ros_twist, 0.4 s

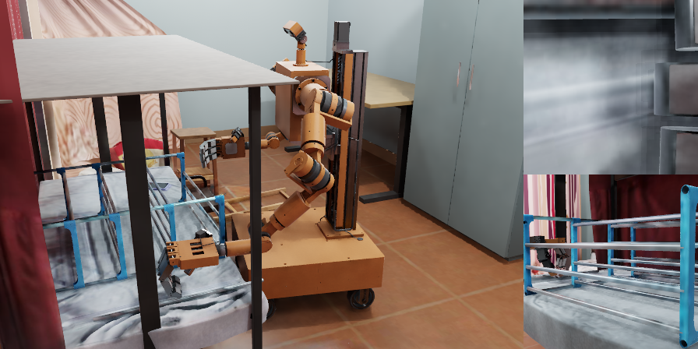R 321 -323 216, -5 99 12, -59 -12 80, 114, tips -130 -31 147, -226 -161 109, -204 -194 105, -175 -219 94. L 582 601 40, -7 -23 -97, 63 75 -22, 35, tips -135 61 127, -130 103 125, -106 129 125, -84 155 108. Base. Camera 589 2127 964, -17 -92 -34, -98 18 0

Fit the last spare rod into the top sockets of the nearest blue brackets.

right_twist: {linear: {x: 0.000, y: 0.000, z: 0.000}, angular: {x: 0.00, y: 0.00, z: 0.00}}
right_gripper: {position: 0.114}
right_thumb: {thumb_x: 0.000, thumb_y: 0.000, thumb_z: 0.000}
right_index: {index_x: 0.000, index_y: 0.000, index_z: 0.000}
right_middle: {middle_x: 0.000, middle_y: 0.000, middle_z: 0.000}
right_ring: {ring_x: 0.000, ring_y: 0.000, ring_z: 0.000}
left_twist: {linear: {x: -0.060, y: -0.013, z: -0.001}, angular: {x: 0.00, y: 0.00, z: 0.00}}
left_gripper: {position: 0.034}
left_thumb: {thumb_x: 0.000, thumb_y: 0.000, thumb_z: 0.000}
left_index: {index_x: 0.000, index_y: 0.000, index_z: 0.000}
left_middle: {middle_x: 0.000, middle_y: 0.000, middle_z: 0.000}
left_ring: {ring_x: -0.001, ring_y: 0.001, ring_z: -0.002}
cmd_vel: {linear: {x: 0.000, y: 0.000}, angular: {z: 0.000}}
